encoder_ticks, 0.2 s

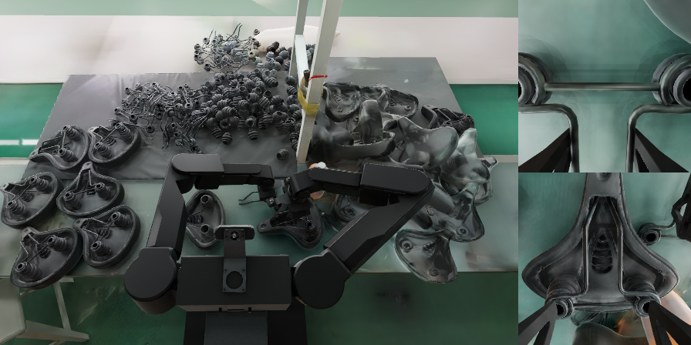R joints -101 51 113 -122 -78 32 71, 300 -193 164, 0 1 -100, 97 23 0, 77. L joints 79 1 -111 72 84 -6 -64, 423 -100 17, 0 -6 -100, -99 -15 1, 48. Camera -151 -47 1166, 51 -2 -86, -1 -100 1
903,2627,3328,664,1158,2413,2857,77,2944,2056,789,2866,2999,1985,1319,48

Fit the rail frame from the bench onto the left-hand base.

903,2627,3328,664,1158,2413,2857,78,2944,2056,789,2866,2999,1985,1319,30
